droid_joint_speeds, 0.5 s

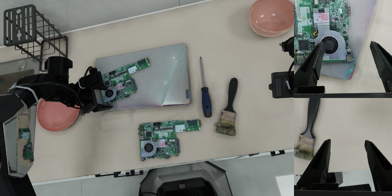R joints 7 88 -63 33 -7 14, 316 -315 158, 37 -5 -93, -14 -99 0, 44. L joints -10 129 -98 38 -32 68, 426 177 69, 8 -56 -83, -98 -17 2, 65. Camera 143 -42 720, 36 12 -93, -15 -97 -18

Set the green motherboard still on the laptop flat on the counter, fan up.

[0.00, 0.00, 0.00, 0.00, 0.00, 0.00, 0.58, 0.04, 0.10, -0.13, 0.03, -0.01, 0.01, 0.38]
